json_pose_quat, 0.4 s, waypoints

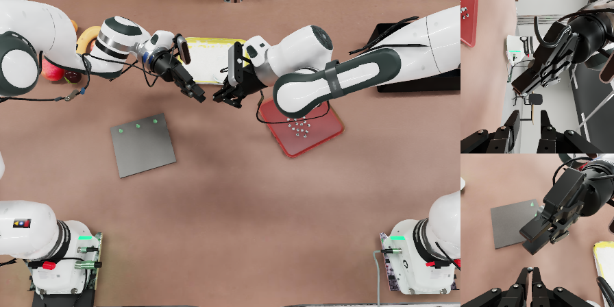R 399 62 205, -1 71 -71, 100 1 1, 8. L 401 115 215, -70 -72 1, 0 2 100, 29. Camera -93 15 1045, 35 1 -94, 0 -100 -1
{"right": {"position": [0.399, 0.062, 0.205], "rotation": [0.271, -0.648, -0.658, -0.271], "gripper": 0.008}, "left": {"position": [0.401, 0.115, 0.215], "rotation": [0.660, 0.650, -0.269, -0.264], "gripper": 0.029}}

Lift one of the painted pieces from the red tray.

{"right": {"rotation": [0.273, -0.649, -0.658, -0.267], "gripper": 0.000}, "left": {"position": [0.401, 0.110, 0.202], "rotation": [0.657, 0.654, -0.263, -0.266]}}
